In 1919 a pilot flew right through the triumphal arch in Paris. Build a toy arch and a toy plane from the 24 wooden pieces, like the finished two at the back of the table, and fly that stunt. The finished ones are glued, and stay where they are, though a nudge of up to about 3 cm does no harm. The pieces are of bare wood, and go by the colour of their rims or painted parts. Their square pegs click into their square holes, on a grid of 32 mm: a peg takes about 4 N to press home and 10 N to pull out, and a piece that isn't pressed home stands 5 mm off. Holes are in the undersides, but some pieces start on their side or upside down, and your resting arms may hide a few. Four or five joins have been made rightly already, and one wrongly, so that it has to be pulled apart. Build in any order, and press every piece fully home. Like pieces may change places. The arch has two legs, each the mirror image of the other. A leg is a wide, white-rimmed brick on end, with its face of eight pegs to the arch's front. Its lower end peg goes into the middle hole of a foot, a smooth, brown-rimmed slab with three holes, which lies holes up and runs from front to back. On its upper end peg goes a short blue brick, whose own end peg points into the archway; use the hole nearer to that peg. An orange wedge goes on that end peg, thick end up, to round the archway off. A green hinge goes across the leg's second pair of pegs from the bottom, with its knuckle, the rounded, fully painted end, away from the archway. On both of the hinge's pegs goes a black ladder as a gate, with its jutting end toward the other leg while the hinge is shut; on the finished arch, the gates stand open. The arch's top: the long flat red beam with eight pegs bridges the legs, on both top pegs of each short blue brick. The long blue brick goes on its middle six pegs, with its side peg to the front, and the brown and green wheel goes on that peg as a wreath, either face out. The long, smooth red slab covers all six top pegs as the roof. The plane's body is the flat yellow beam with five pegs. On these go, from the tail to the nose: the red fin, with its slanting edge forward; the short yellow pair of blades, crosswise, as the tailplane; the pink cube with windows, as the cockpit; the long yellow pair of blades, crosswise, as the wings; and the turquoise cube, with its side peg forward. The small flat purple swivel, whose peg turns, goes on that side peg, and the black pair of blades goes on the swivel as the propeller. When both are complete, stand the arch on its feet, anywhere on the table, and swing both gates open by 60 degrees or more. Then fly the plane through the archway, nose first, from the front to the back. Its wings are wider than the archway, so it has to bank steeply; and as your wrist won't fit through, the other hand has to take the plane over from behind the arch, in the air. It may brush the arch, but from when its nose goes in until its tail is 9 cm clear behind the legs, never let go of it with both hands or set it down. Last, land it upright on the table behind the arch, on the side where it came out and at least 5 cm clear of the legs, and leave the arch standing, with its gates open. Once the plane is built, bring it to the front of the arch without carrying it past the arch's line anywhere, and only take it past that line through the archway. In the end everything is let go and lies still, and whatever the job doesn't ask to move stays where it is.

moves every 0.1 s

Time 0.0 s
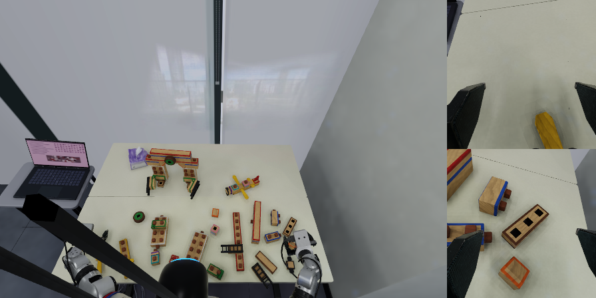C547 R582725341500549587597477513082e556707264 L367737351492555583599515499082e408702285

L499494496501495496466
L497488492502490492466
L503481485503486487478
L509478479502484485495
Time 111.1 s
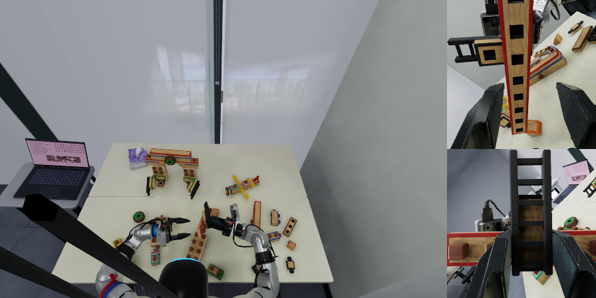C547 R488699345405483525506570571031e543712293 L474705339599501511506572431047e413699295

R503493500499499508490 L510488502499500492500
R503493500499500508490 L509488502499500493500
R502493499499500508490 L509489502498500493500
R502493499499500506490 L507489502498500494500
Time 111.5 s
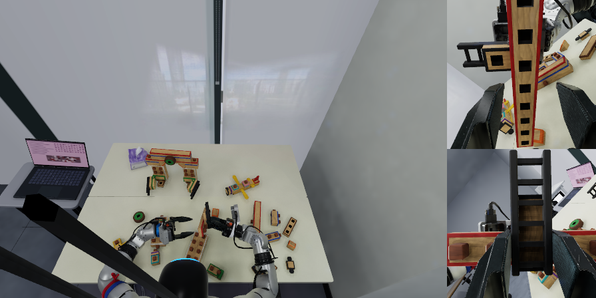C547 R488699345406478525502572569031e543713292 L477703340599496512511570430047e414700296

R502492499500499504490 L505490500500500495500
R502492500501500503490 L502492500500500497500
R502493500501499503490 L502493499
R501492499502499503490 L502494499
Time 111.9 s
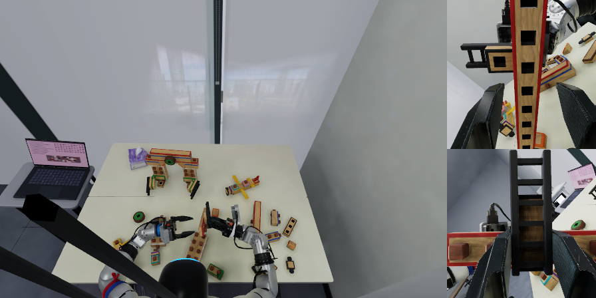C547 R489699345406476526500573569031e542713292 L478703340599494512513569429047e414700296

R501494499 L501494499
R500495499 L500495500
R500497500 L500496500
R500498500 L500497500
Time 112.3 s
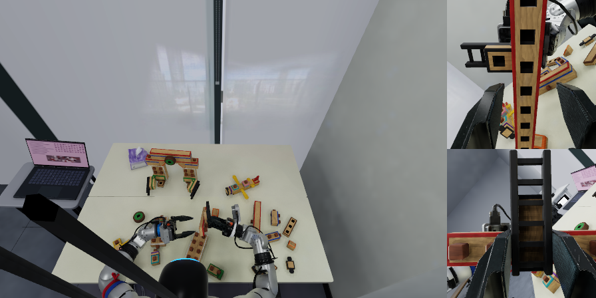C547 R489698345407474525499572569031e542713292 L478702340599493512513569429047e414700296

hold
hold
hold
hold
L508498500
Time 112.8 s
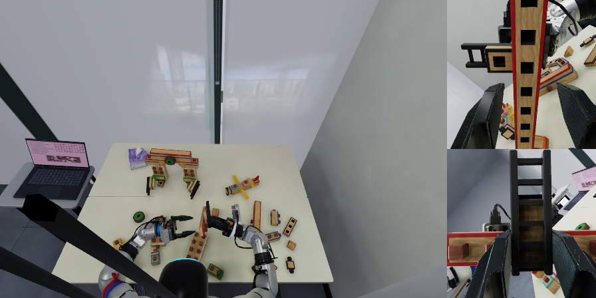C547 R489697345407474525498572570031e542713292 L478701340599492512514570429047e414700296

L513496501
L516497500
L515499500
L513501500
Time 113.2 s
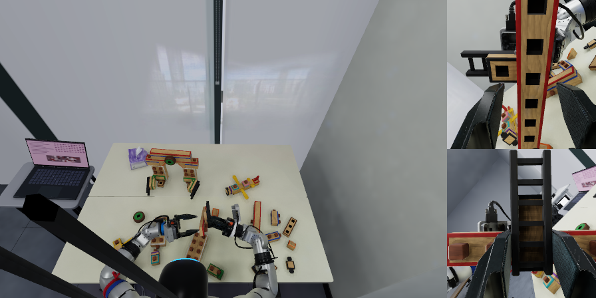C547 R489697345407474525498572570031e542713292 L482699341599492512514570430047e415699298

L512501500
L510502500
L510502500
L511502500
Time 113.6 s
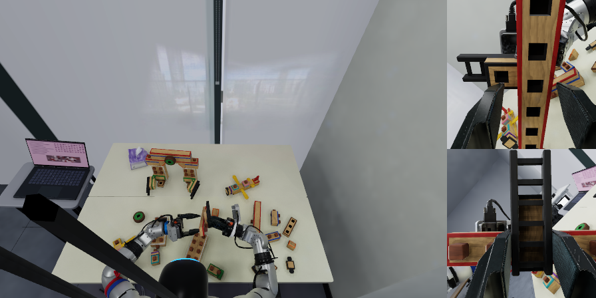C547 R489697345407474525498572570031e542713292 L485699341599492512515570430047e416700299

L510502499
L507502499501501501460
L504503499501501500460
L503502499501500500466
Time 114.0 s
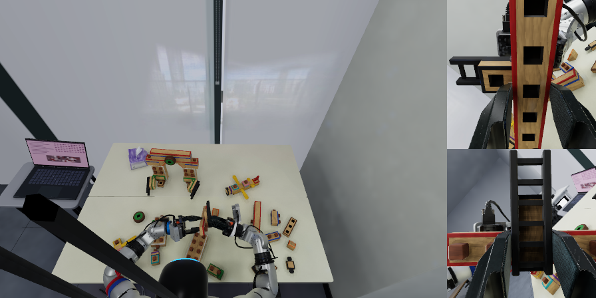C547 R489697346407474525499571570031e542713292 L487699341599492512514570430031e417700299

L502501500500500500470
L502500499500500500470
L501500500500500500470
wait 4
R501500501500501500490 L499501502500499501490
R504500503 L496502504
R504500503 L496502503
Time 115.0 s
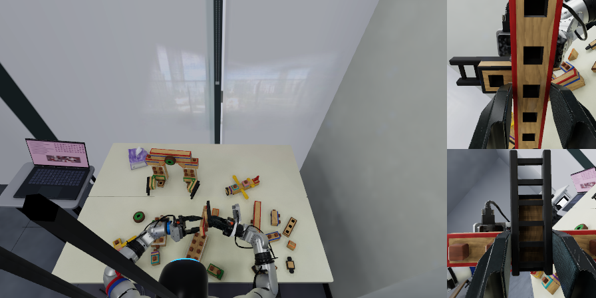C547 R489697346407474525499571570031e542713292 L487699341599493512514570430031e417700299

R505500504500503500490 L494503505500498501490
R507499505500503500490 L492503506500497501490
R507498505500503500490 L493503505500497501490
R506498504500503501490 L493503505500496501490
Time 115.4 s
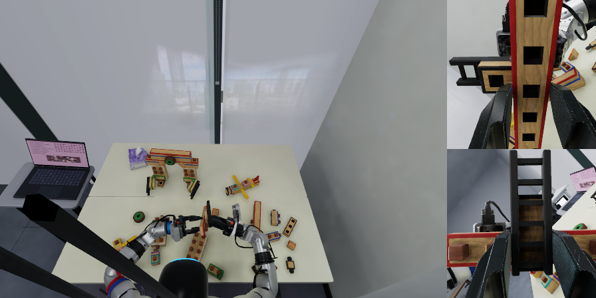C547 R489698346407475525500572570031e542713292 L487700341599492512514570430031e417700300

R506498504501503501490 L493502504499496502490
R506498504501503501490 L493502505500496502490
R506498504501503501490 L493502505500497502490
R507498504501503501490 L493502505
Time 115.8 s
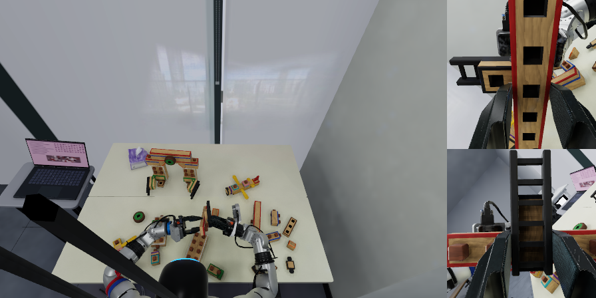C547 R489698346407475525500572569031e542713293 L487700341599493513514570430031e417700299

R506498504501503501490 L494502504
R506498504501503501490 L494502504
R506498504501503501490 L494501504
R506498504501503501490 L494502504
R506498504501503501490 L494501504
R506498504501503501490 L494501504
R506498504501503501490 L494502504
R506498504501503501490 L494501504
R506498504501503501490 L494502504
R506498504501503501490 L494502504
R506498504501503501490 L494501504
R506498504501503501490 L494501504
R506498504501503501490 L494502504
R506498503501503500490 L494502503
R506497503 L494501503
R506497503 L494501502
R506497503 L494502503499497500490
R506498503 L495502503499497501490
